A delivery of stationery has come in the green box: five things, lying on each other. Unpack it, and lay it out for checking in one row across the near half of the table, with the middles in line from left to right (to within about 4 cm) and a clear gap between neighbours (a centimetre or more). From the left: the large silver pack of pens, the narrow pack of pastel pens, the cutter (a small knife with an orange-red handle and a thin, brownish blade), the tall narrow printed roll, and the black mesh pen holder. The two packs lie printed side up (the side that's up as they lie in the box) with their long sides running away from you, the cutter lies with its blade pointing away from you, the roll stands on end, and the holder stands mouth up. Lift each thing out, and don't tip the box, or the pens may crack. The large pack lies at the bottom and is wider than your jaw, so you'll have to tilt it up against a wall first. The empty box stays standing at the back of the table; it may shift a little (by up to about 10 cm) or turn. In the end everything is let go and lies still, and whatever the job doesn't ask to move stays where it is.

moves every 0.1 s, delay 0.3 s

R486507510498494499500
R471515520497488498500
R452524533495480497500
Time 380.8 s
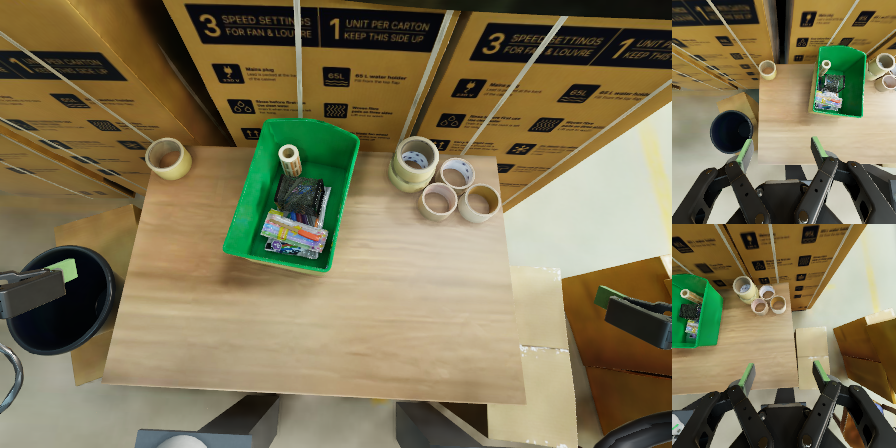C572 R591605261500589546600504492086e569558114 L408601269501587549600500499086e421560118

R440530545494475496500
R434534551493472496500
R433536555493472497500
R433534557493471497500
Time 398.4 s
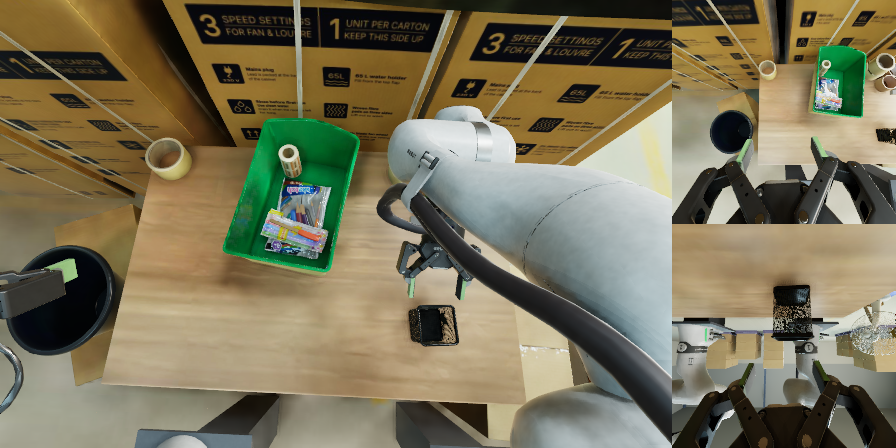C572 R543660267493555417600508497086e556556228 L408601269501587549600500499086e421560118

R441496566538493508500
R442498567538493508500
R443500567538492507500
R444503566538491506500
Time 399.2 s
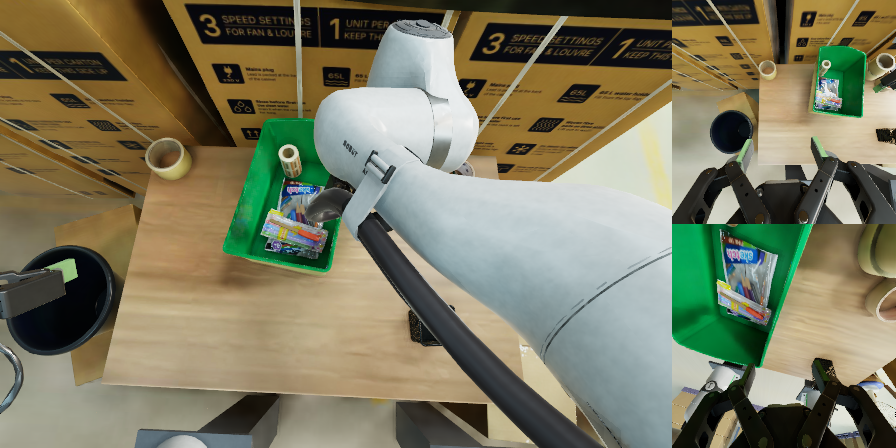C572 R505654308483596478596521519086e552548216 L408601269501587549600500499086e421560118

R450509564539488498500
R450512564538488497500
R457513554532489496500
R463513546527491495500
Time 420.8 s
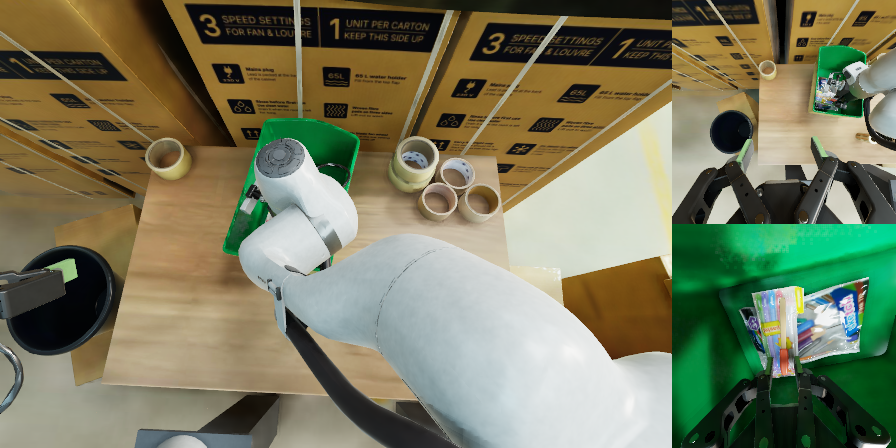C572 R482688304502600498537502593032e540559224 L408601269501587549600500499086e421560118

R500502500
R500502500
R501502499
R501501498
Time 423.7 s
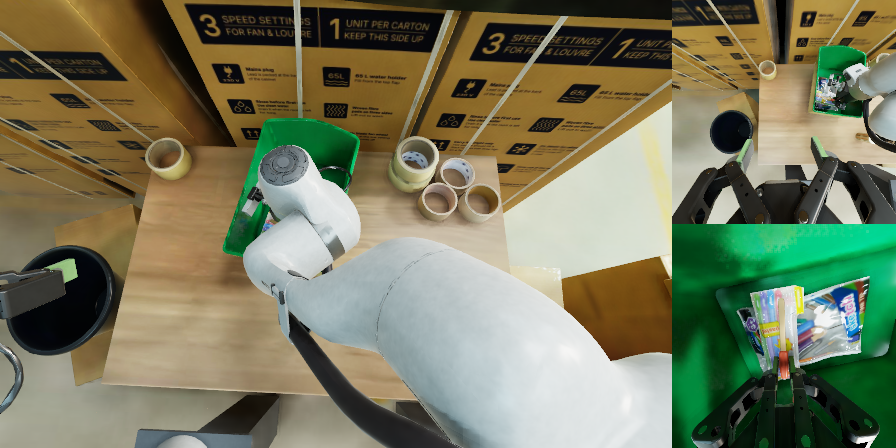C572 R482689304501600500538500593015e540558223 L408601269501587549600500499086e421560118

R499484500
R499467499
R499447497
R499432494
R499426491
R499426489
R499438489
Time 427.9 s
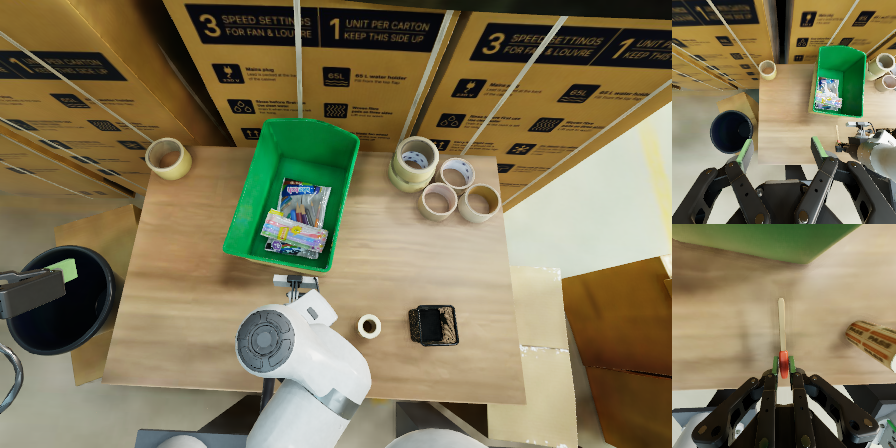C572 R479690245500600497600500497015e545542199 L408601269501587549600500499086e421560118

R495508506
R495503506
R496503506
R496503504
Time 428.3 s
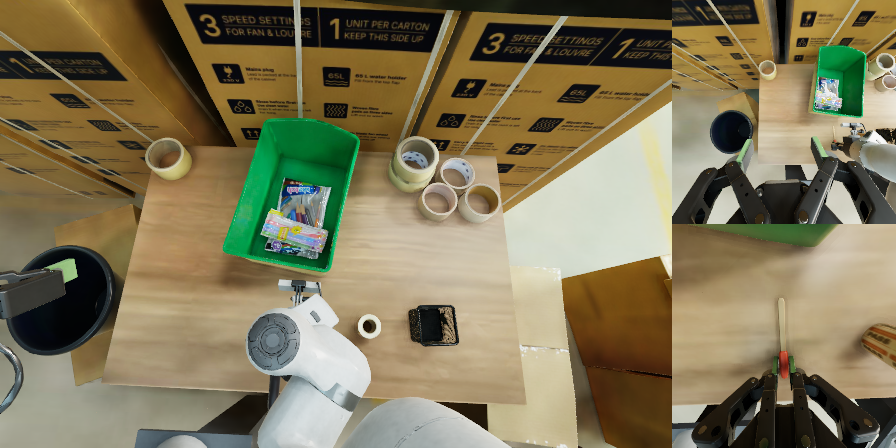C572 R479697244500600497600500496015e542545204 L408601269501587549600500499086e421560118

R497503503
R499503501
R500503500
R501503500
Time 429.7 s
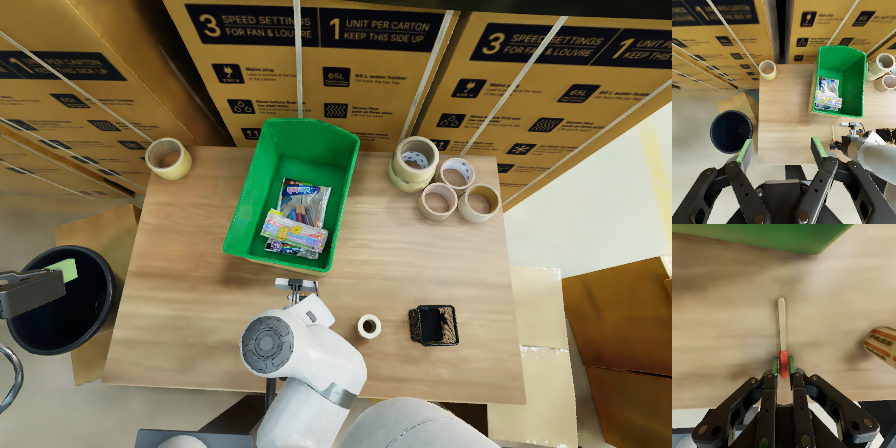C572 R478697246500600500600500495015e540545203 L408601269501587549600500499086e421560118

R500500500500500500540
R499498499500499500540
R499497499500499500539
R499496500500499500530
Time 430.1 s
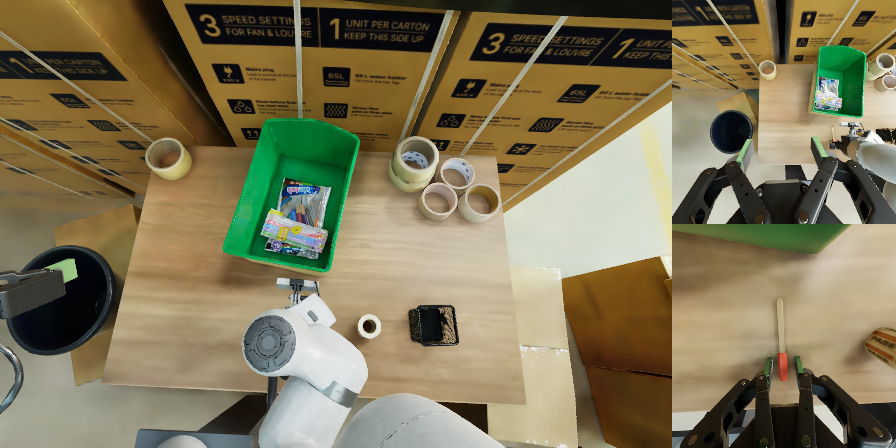C572 R479698246500600500600500495039e540546204 L408601269501587549600500499086e421560118

R499495500500500500521
R500495499500500500512
R501496499
R501496498
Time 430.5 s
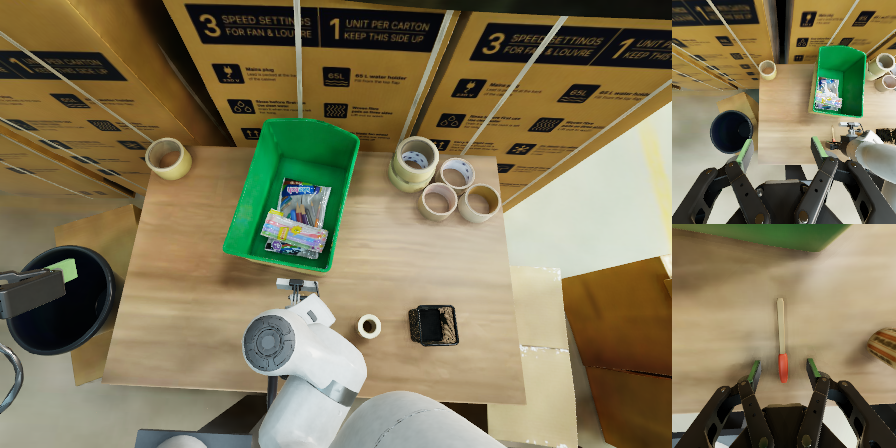C572 R478699246500600500600500495079e539546205 L408601269501587549600500499086e421560118

R501496498
R501496498
R502497498
R502498497
R503499497
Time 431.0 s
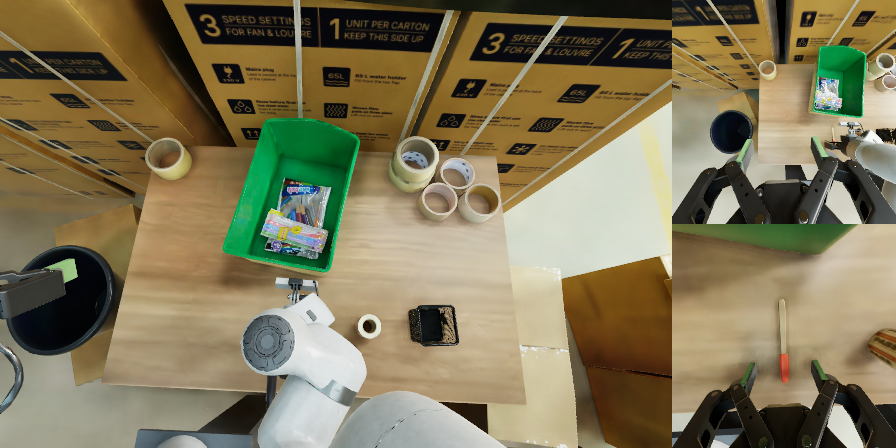C572 R478698246500600500600500495083e540546204 L408601269501587549600500499086e421560118

R503500497
R503500498
R502500498
R501485499
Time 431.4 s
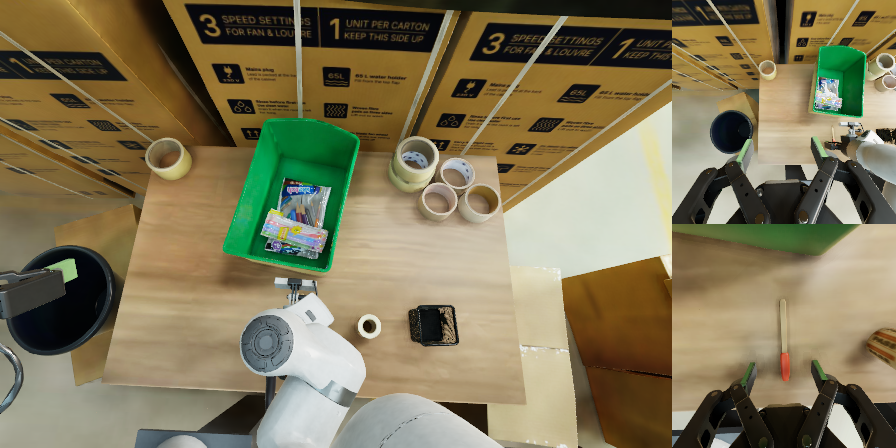C572 R478698246500600500600500496083e540546204 L408601269501587549600500499086e421560118

R501470500
R500450501
R501436502
R503426514501491502500
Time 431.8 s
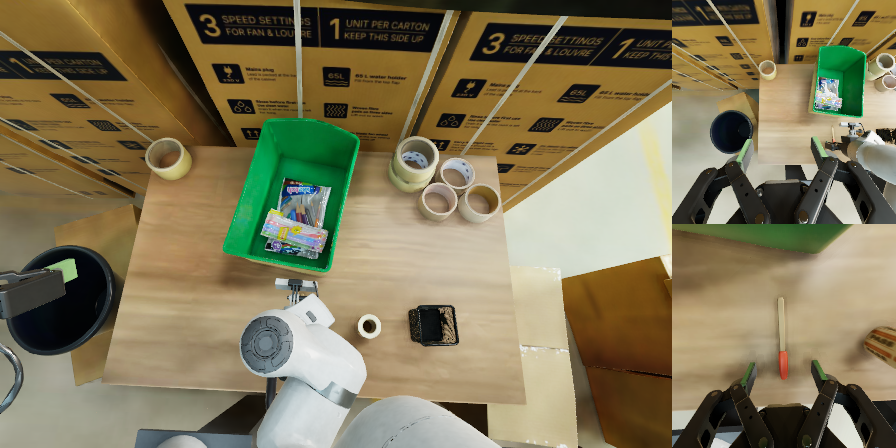C572 R478696246501600499600499495083e542544201 L408601269501587549600500499086e421560118

R504422525501483503500
R504426542502473504500
R503433555502466505500
R501451569503458505500
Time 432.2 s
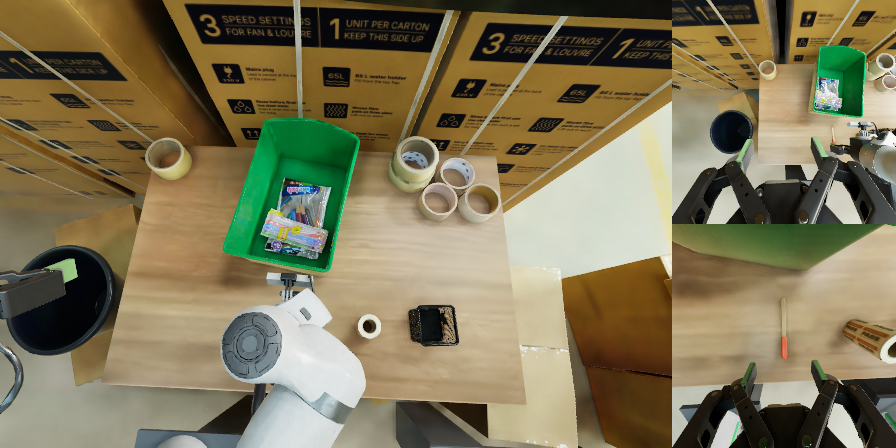C572 R478679247500600500600500499083e549539194 L408601269501587549600500499086e421560118

R500466579503453505500
R499486587504448505500
R497500592504446505500
R494511593505446504500
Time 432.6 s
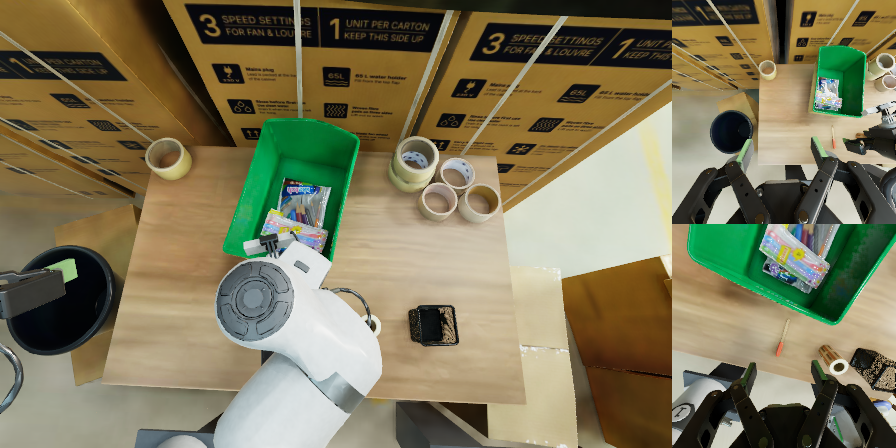C572 R479658261496600503594503533083e556535188 L408601269501587549600500499086e421560118

R493517592506448504500
R491518581506456504500
R491516570505463504500
R489513549503476503500
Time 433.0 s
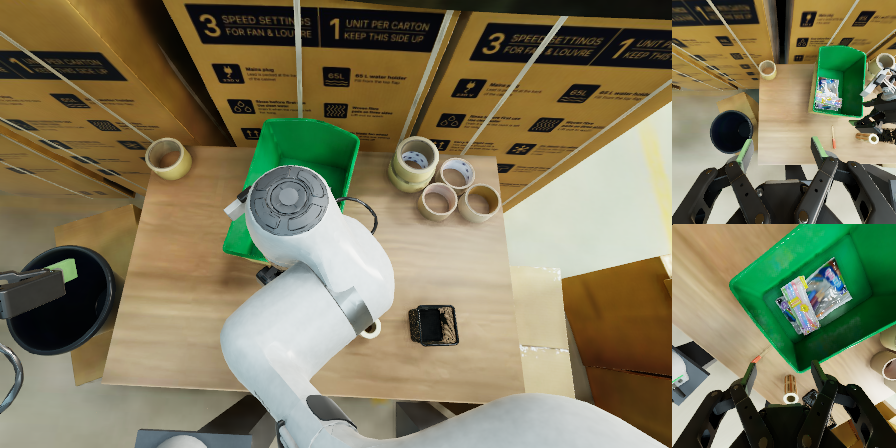C572 R480654284489599505564503577083e555538197 L408601269501587549600500499086e421560118

R489509532502486503500
R489506519501493502500
R491504513500496502500
R494504511
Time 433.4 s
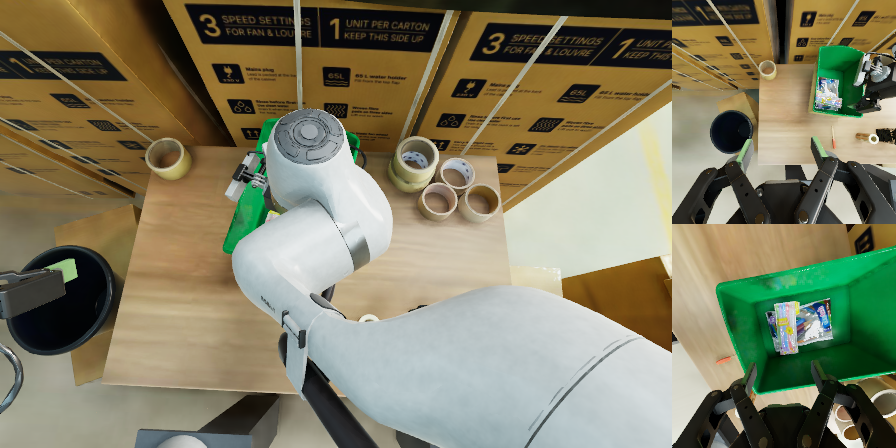C572 R480657302486599505533500594083e552543208 L408601269501587549600500499086e421560118

R496505511
R497505510
R498505508
R498503505
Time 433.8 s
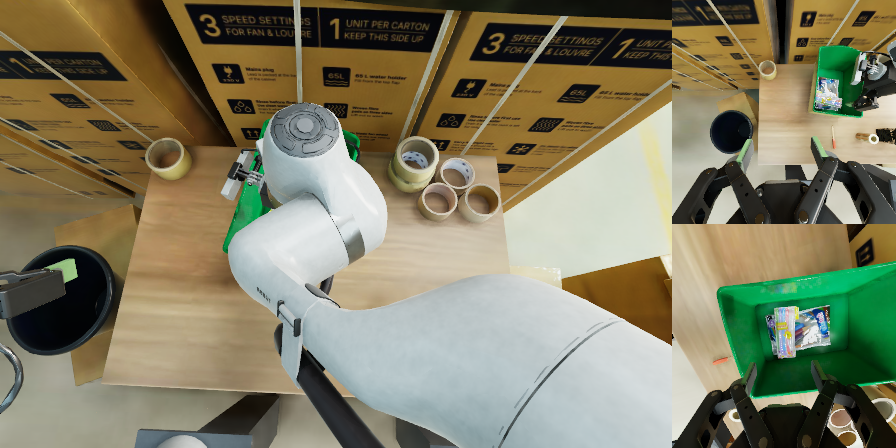C572 R478657302485599505530500595083e551544210 L408601269501587549600500499086e421560118

R498501502
hold
R500498498
R501498498
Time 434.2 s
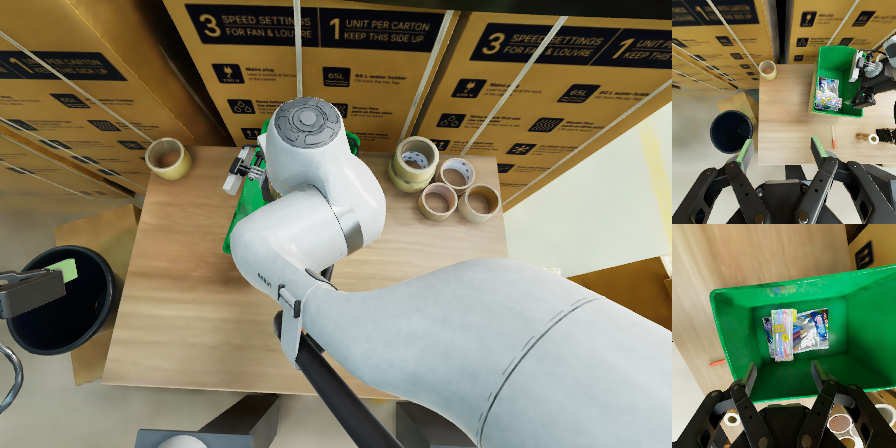C572 R477659305484599505529500596083e550546213 L408601269501587549600500499086e421560118

R502499498
R502499498
R502499498
R502499498
R502499498
R502499498
R500513498
R499528499
R498542500
R495552503
R494546505
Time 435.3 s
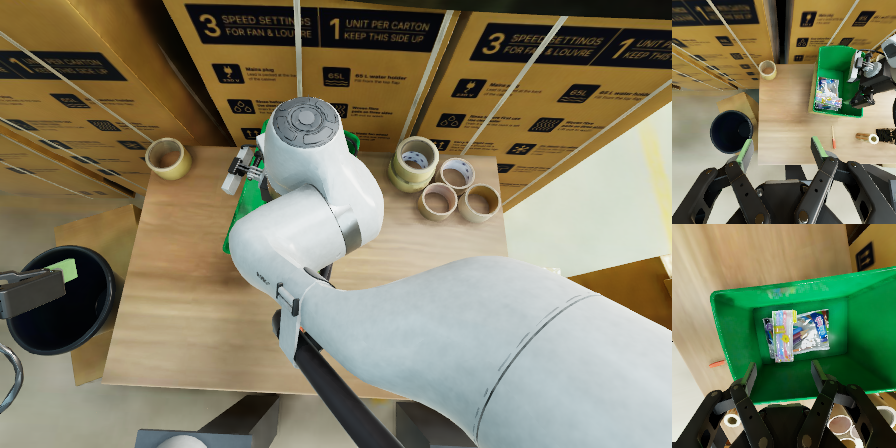C572 R477660304484599504529501596083e550547214 L408601269501587549600500499086e421560118

R492547506
R491544507503500500500
R491538506503499500500
R491535506503499500500
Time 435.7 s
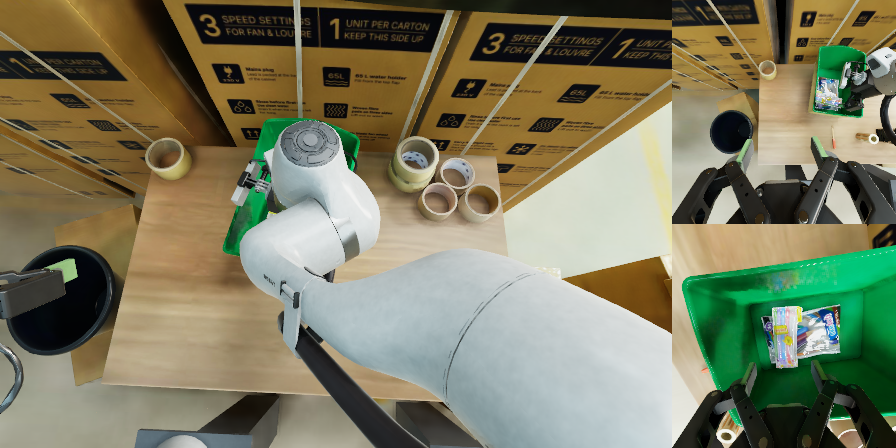C572 R478673304484599502530503595083e548550218 L408601269501587549600500499086e421560118

R492532507504499500500
R492527509504499500500
R492524509504499499500
R493521509504499499500
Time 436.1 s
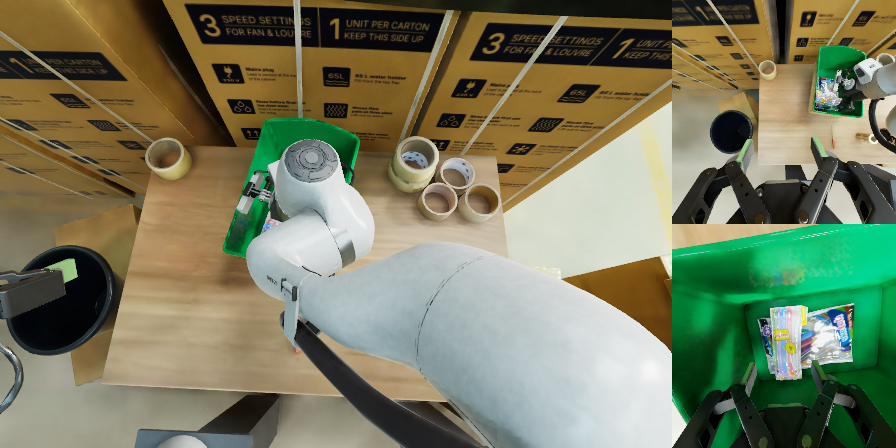C572 R477681303484599502531504595083e546554222 L408601269501587549600500499086e421560118

R492519509504499499500
R493517510504499499500
R493514510504499499500
R493514510503500499500
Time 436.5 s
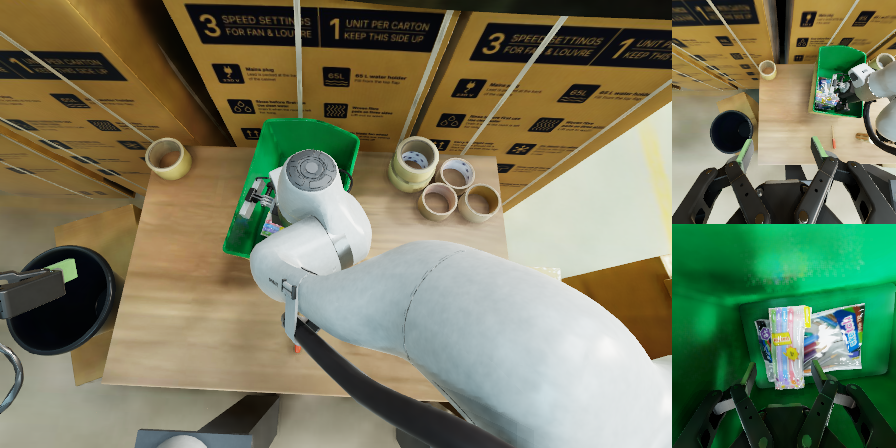C572 R476687303483599502530503595083e545557224 L408601269501587549600500499086e421560118

R493515510503500499500
R493516510504500499500
R494514510504500499500
R495511509504500499500
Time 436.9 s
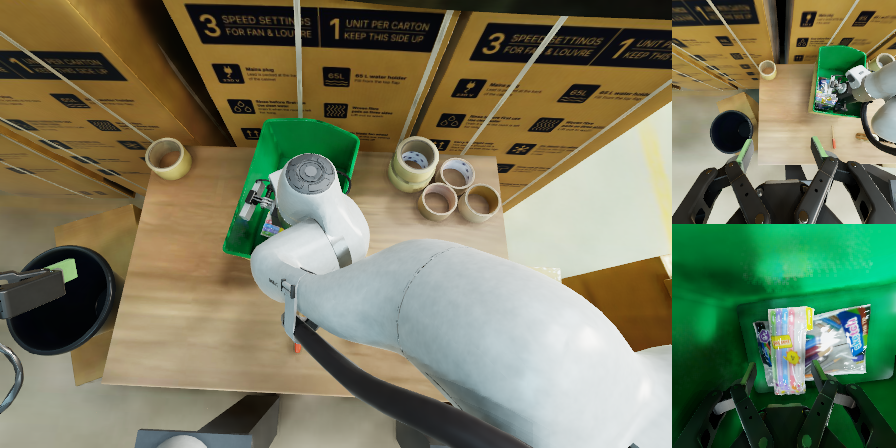C572 R475689303483599502530503595083e544558225 L408601269501587549600500499086e421560118

R495508509504500499500
R495507509504500499500
R495507509504500499500
R496507509504500499500
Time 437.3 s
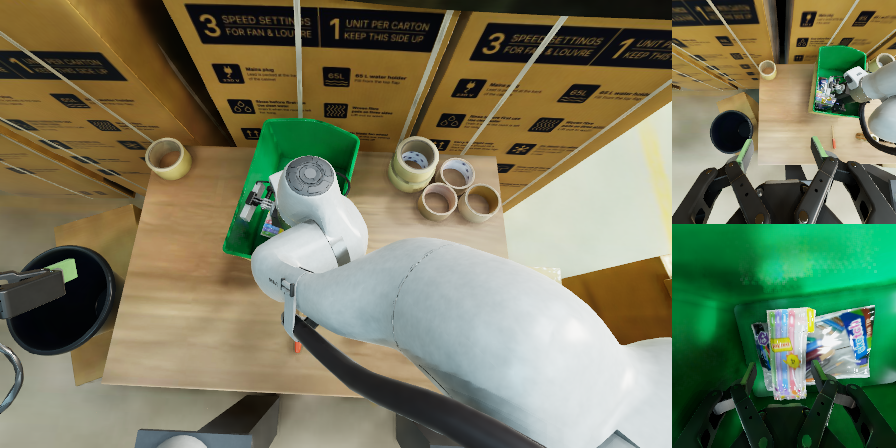C572 R475691303483599502530503595083e544559226 L408601269501587549600500499086e421560118

R496507507
R498505505
R499503503
R500500502
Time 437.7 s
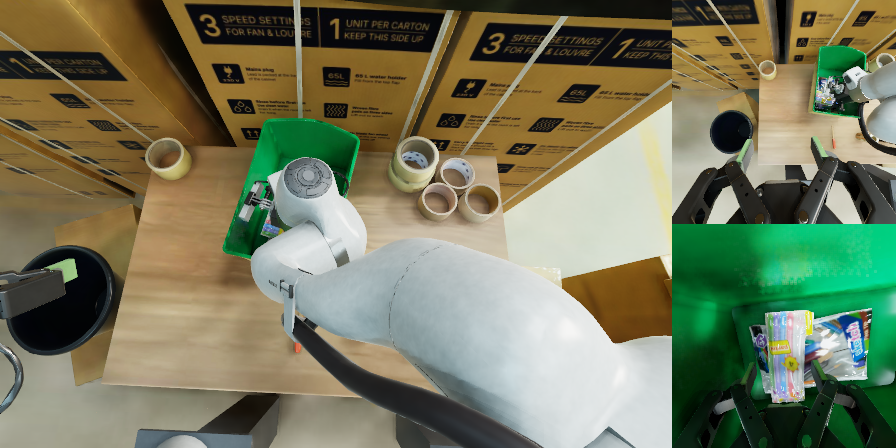C572 R474692305483599504529501596083e543560227 L408601269501587549600500499086e421560118

R501499501
R501498500
hold
R501499499
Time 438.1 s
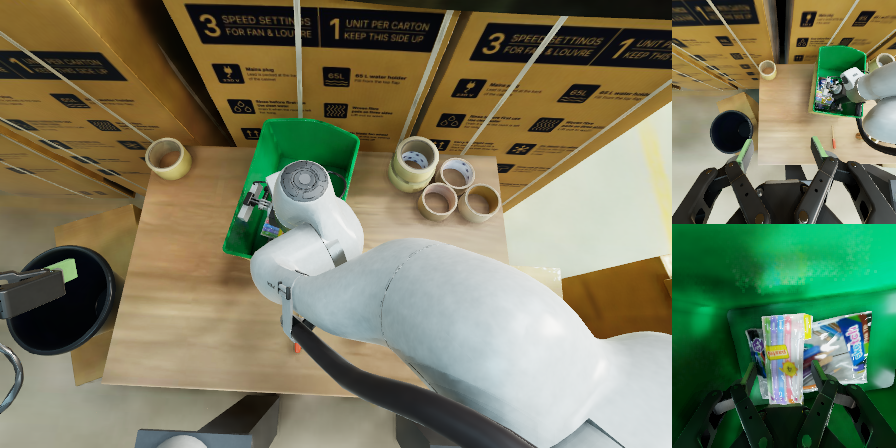C572 R474693306484599505530500595083e542561227 L408601269501587549600500499086e421560118

R501499498
R501499498
R501499498
R501499498
R501499498
R501499498499500500460
R501499498499500500460
R501499498499500500460
R501499498499500500460
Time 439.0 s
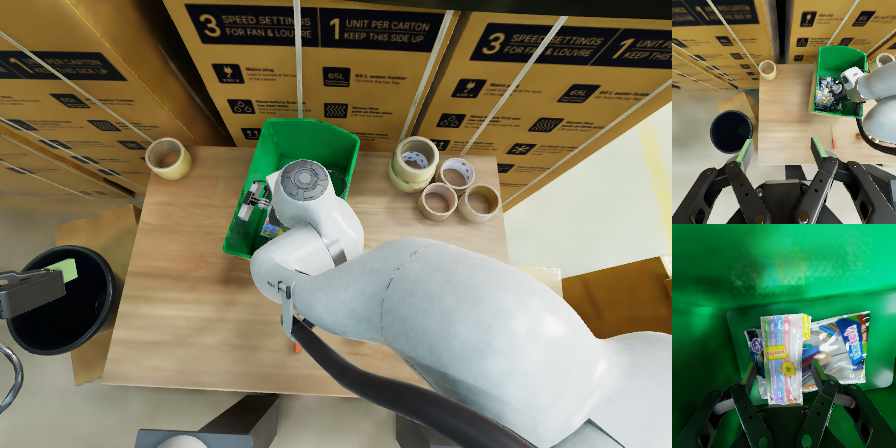C572 R474693306484599506530500595081e542561227 L408601269501587549600500499086e421560118

R501499498499500500460
R501500498499500500460
R501500498499500500460
R501500498499500500460
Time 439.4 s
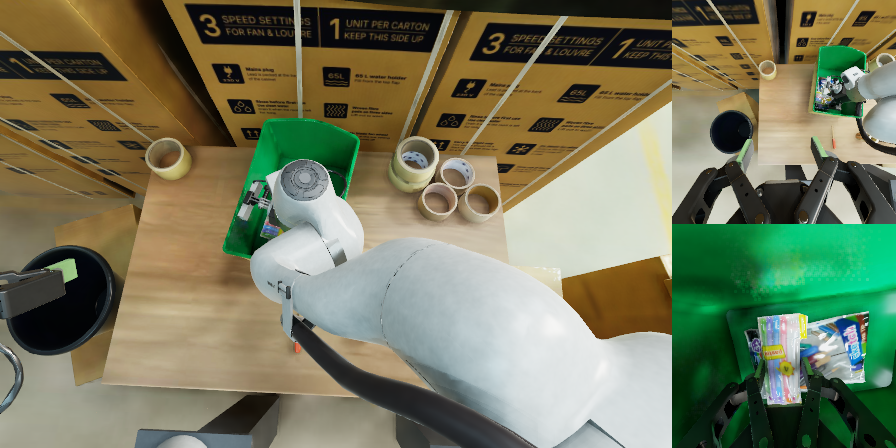C572 R473693306484598506530499595056e542561227 L408601269501587549600500499086e421560118

R501500498
hold
hold
hold
hold
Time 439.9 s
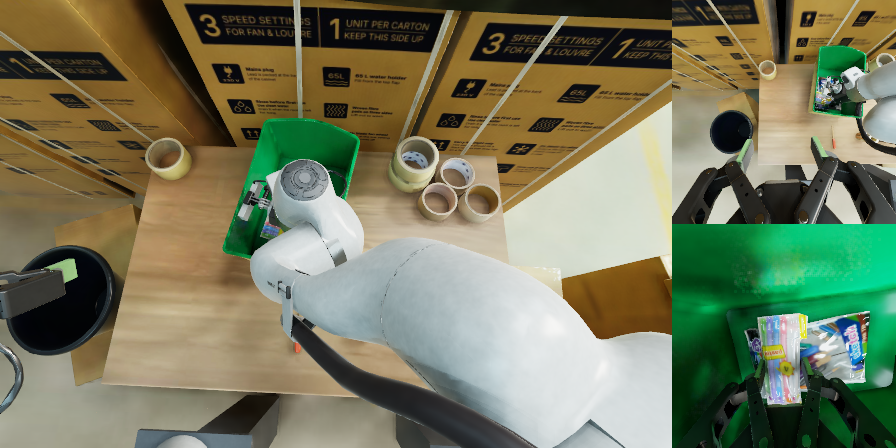C572 R474693306484599505530500595056e542561227 L408601269501587549600500499086e421560118

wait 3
R499481499
R498461498
R498439497
R498423497
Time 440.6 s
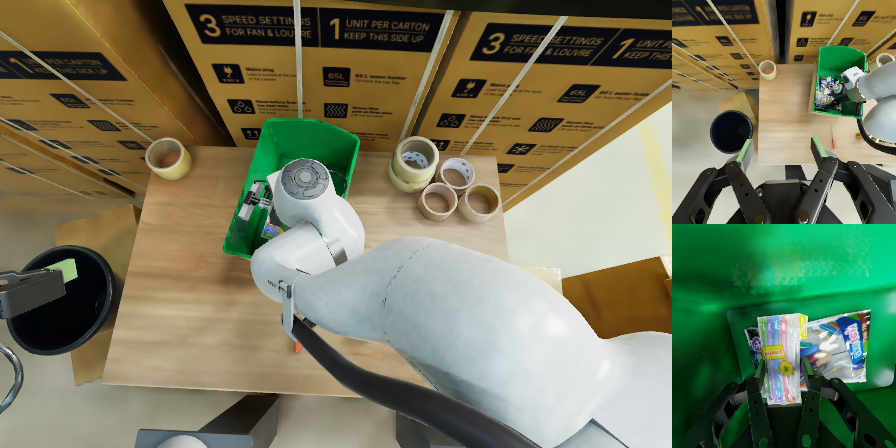C572 R474693306484599505530500595056e542560227 L408601269501587549600500499086e421560118

R499417495
R499418494
R499431495
R499444496
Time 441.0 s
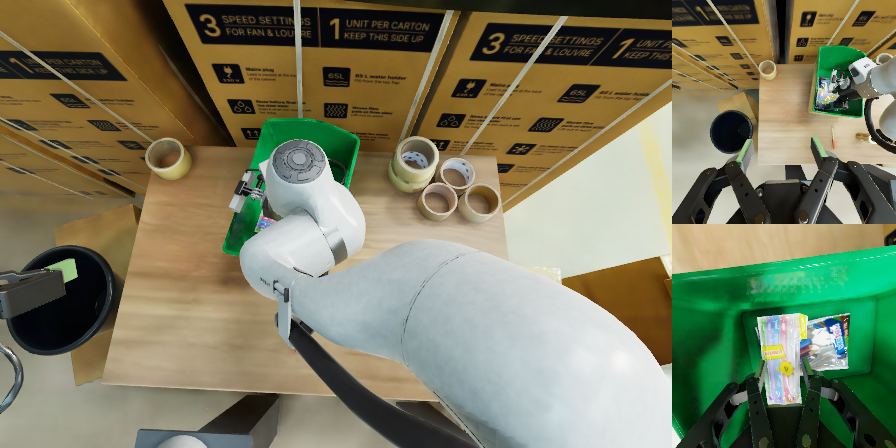C572 R473674305484599504529501596056e546553220 L408601269501587549600500499086e421560118

R499467499
R498484501
R497496503
R496501504
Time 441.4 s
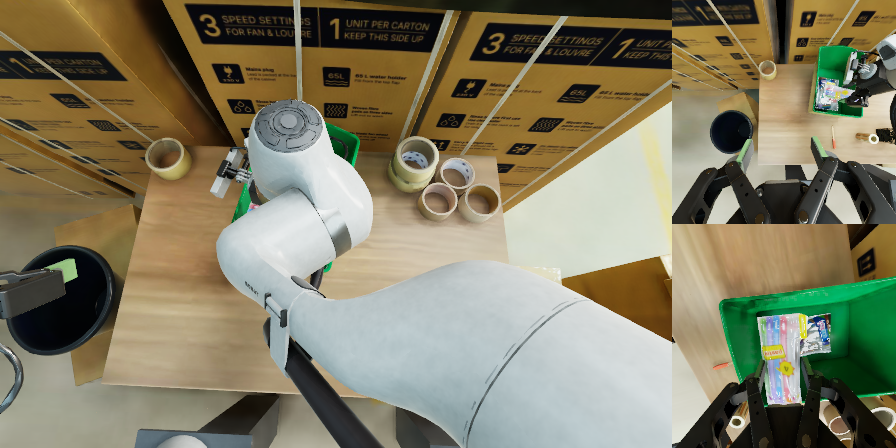C572 R473656303484599505529500596056e549546212 L408601269501587549600500499086e421560118

R496501504
R496501504
R496501504
R496501504
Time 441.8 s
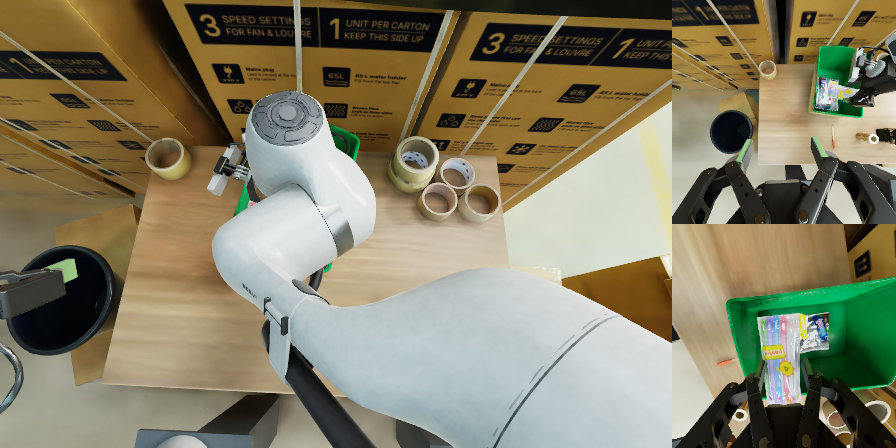C572 R474654303485599505529500596056e550545211 L408601269501587549600500499086e421560118

R496501504
R496500504
R497500504
R498500503
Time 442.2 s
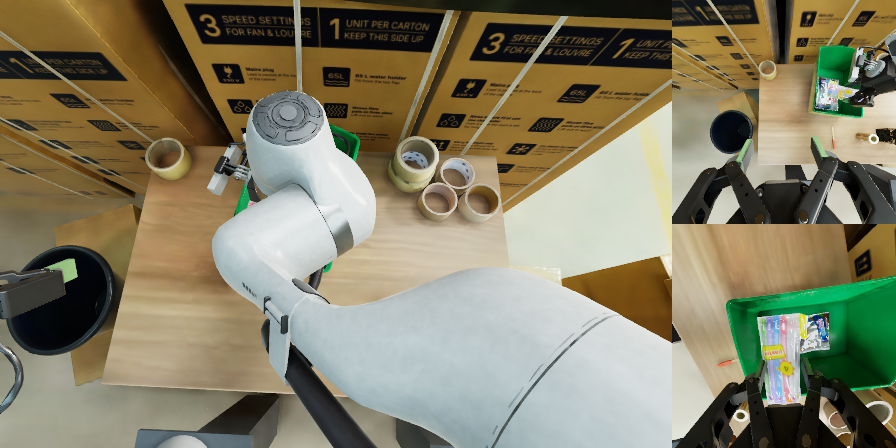C572 R474654303484599504530501595056e550545211 L408601269501587549600500499086e421560118

R499500502
hold
hold
hold
